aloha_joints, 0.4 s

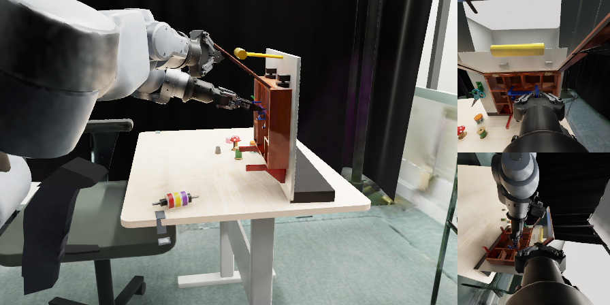R joints 0 56 -51 118 -27 -28 -15, 476 180 341, 59 80 -14, 8 11 99, 0. L joints 51 -34 6 -118 -61 12 -41, 576 235 212, 95 -7 -31, -7 -100 0, 10. Camera 350 -734 406, 15 94 -30, 99 -15 0
[0.887, -0.590, 0.102, -2.055, -1.063, 0.209, -0.721, 0.11, -0.008, 0.981, -0.899, 2.065, -0.478, -0.495, -0.261, 0.00]

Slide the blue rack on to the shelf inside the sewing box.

[0.882, -0.589, 0.100, -2.051, -1.073, 0.215, -0.708, 0.25, -0.008, 0.981, -0.899, 2.065, -0.478, -0.495, -0.261, 0.00]
